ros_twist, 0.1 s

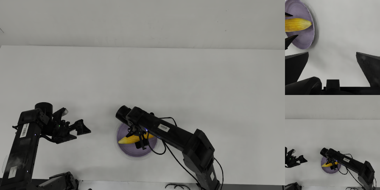R 228 8 30, -1 -2 -100, 95 32 -2, 71. L 203 253 117, 8 -55 -83, -15 82 -55, 87. Camera -10 -22 901, 47 2 -88, 2 -100 -1

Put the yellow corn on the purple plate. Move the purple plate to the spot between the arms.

right_twist: {linear: {x: 0.001, y: -0.001, z: 0.058}, angular: {x: 0.00, y: 0.03, z: 0.00}}
right_gripper: {position: 0.083}
left_twist: {linear: {x: 0.000, y: 0.000, z: 0.000}, angular: {x: 0.00, y: 0.00, z: 0.00}}
left_gripper: {position: 0.088}
